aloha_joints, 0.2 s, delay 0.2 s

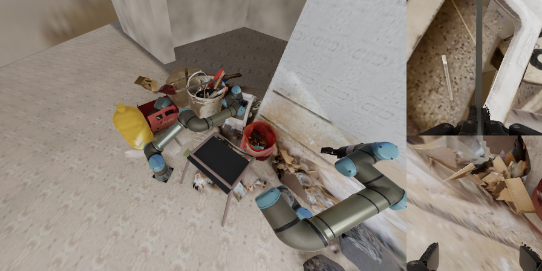R joints 45 -128 111 -94 -71 -40, 367 -564 414, 47 1 -88, 1 100 1, 88. L joints 53 -30 30 -118 -92 -244, 851 23 189, 35 -32 -88, 37 -82 45, 7. Camera -297 17 1163, 56 22 -80, 36 -93 0
[0.920, -0.520, 0.518, -2.063, -1.614, -4.254, 0.08, 0.792, -2.236, 1.941, -1.649, -1.236, -0.691, 1.00]

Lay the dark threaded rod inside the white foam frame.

[0.936, -0.314, 0.457, -2.099, -1.604, -4.484, 0.00, 0.792, -2.236, 1.941, -1.649, -1.236, -0.691, 1.00]
